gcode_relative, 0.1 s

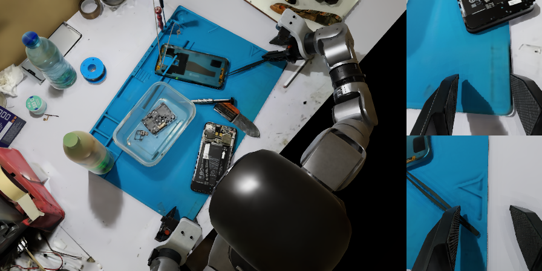R 239 -353 15, 66 33 -68, 24 -95 -22, 45. L 125 73 15, 32 -70 -64, -95 -22 -23, 45. Camera 80 65 895, 15 -17 -97, -74 -67 0

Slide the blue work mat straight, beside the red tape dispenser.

T1 G91 G1 X0.0 Y0.0 Z0.0 A0.0 B0.0 C0.0 S45.3
T2 G91 G1 X4.6 Y2.6 Z0.2 A0.0 B0.0 C0.0 S44.8
